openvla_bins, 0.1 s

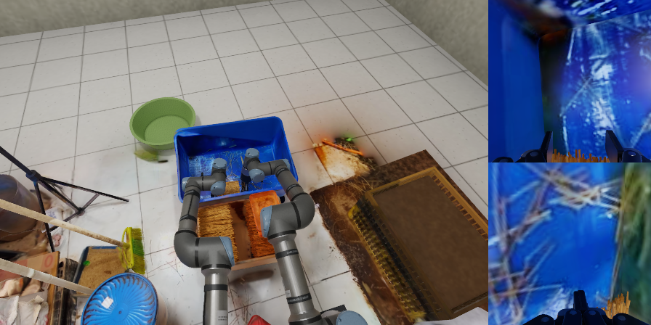R -7 180 1650, -17 75 64, 9 66 -74, 0. L -193 218 1617, -21 68 70, -10 -73 68, 53. Camera 1509, 0 -56 -83

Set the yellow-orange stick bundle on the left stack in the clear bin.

128 128 128 128 128 128 0 128 128 128 128 128 128 156
